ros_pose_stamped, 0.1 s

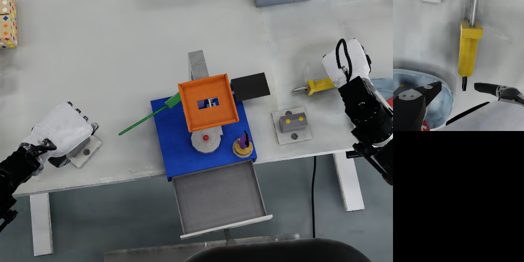R 531 -294 53, 6 -16 -99, 97 26 1, 39, tips -15 115 193, -15 180 201, -26 128 150, -48 134 144, -69 139 137. L 407 257 68, -13 -20 -97, 75 -66 4, 64, tips 57 113 194, 59 198 201, 60 136 146, 80 139 136, 101 145 128. Camera 95 35 1181, 29 -1 -96, -5 -100 0
right_pose: {position: {x: 0.5306, y: -0.2939, z: 0.0533}, orientation: {x: 0.606, y: 0.791, z: -0.046, w: 0.072}}
right_gripper: {position: 0.0393}
right_thumb: {thumb_x: -0.0149, thumb_y: 0.1147, thumb_z: 0.1927}
right_index: {index_x: -0.0155, index_y: 0.1797, index_z: 0.2009}
right_middle: {middle_x: -0.0263, middle_y: 0.1277, middle_z: 0.1498}
right_ring: {ring_x: -0.0478, ring_y: 0.1342, ring_z: 0.1436}
right_little: {little_x: -0.0688, little_y: 0.1395, little_z: 0.1375}
left_pose: {position: {x: 0.4070, y: 0.2573, z: 0.0682}, orientation: {x: 0.906, y: 0.404, z: -0.101, w: 0.067}}
left_gripper: {position: 0.0645}
left_thumb: {thumb_x: 0.0571, thumb_y: 0.1134, thumb_z: 0.1938}
left_index: {index_x: 0.0586, index_y: 0.1979, index_z: 0.2013}
left_middle: {middle_x: 0.0598, middle_y: 0.1355, middle_z: 0.1463}
left_ring: {ring_x: 0.0798, ring_y: 0.1394, ring_z: 0.1364}
left_little: {little_x: 0.1007, little_y: 0.1447, little_z: 0.1285}

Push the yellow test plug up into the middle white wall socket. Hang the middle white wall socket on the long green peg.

right_pose: {position: {x: 0.5334, y: -0.2911, z: 0.0521}, orientation: {x: 0.610, y: 0.788, z: -0.046, w: 0.065}}
right_gripper: {position: 0.0379}
right_thumb: {thumb_x: -0.0149, thumb_y: 0.1152, thumb_z: 0.1927}
right_index: {index_x: -0.0155, index_y: 0.1793, index_z: 0.2009}
left_pose: {position: {x: 0.4109, y: 0.2591, z: 0.0663}, orientation: {x: 0.907, y: 0.405, z: -0.098, w: 0.060}}
left_gripper: {position: 0.0695}
left_thumb: {thumb_x: 0.0572, thumb_y: 0.1141, thumb_z: 0.1938}
left_index: {index_x: 0.0587, index_y: 0.1973, index_z: 0.2013}
